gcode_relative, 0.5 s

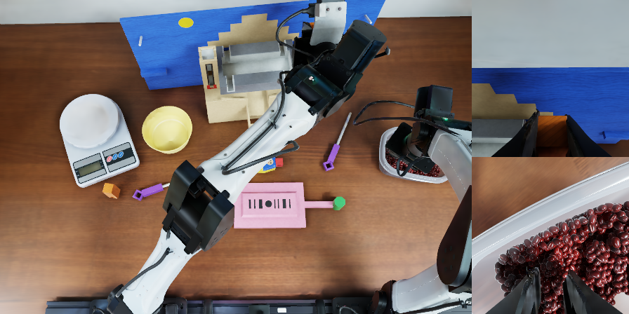R 346 -340 51, 22 -18 -96, -62 -79 0, 16. L 523 -102 268, 92 11 -38, 11 -99 -1, 22. Camera 29 38 895, 35 1 -94, -1 -100 -1

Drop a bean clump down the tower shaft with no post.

T1 G91 G1 X3.7 Y-2.4 Z-14.6 A0.2 B0.4 C-0.2 S24.5
T2 G91 G1 X-1.7 Y1.1 Z-20.2 A0.0 B0.0 C0.0 S0.0
